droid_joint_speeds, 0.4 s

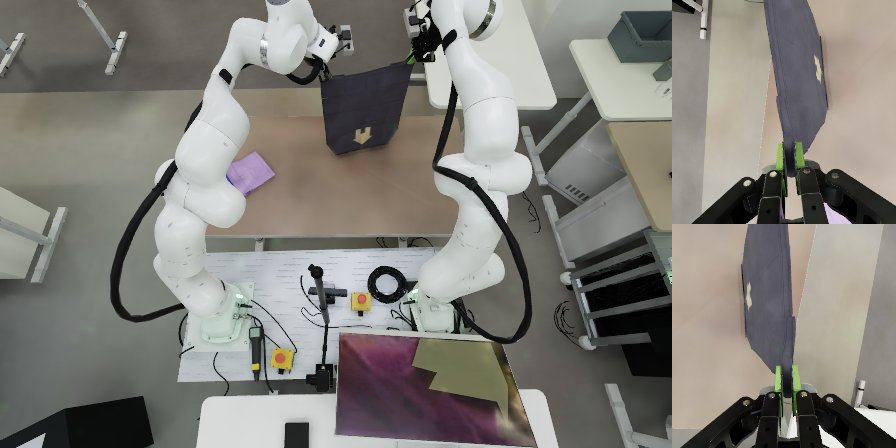R joints 10 19 -14 -59 28 89 -102, 677 -298 420, 19 39 -90, 93 21 29, 12. L joints -44 21 14 -60 -10 105 51, 609 -18 421, 32 -27 -91, -94 -21 -27, 12. Camera -240 -25 1150, 41 -1 -91, -3 -100 0

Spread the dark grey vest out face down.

[-0.02, 0.00, 0.00, -0.01, -0.10, -0.49, 0.15, 1.00, 0.08, -0.02, -0.10, -0.06, -0.31, -0.35, -0.15, 1.00]
